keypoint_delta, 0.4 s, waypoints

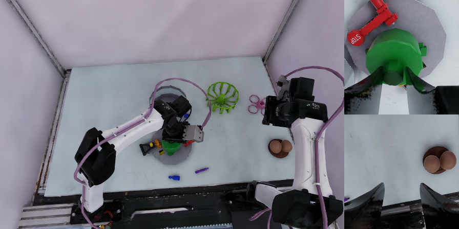R 363 708 368, 8 86 50, 99 0 -16, 47. L -7 830 354, 29 96 -1, -22 6 -97, 29. Camera 923, -1 87 49, 100 1 0

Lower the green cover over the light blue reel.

R500500500496500501504500499 L508513519497504530507496498
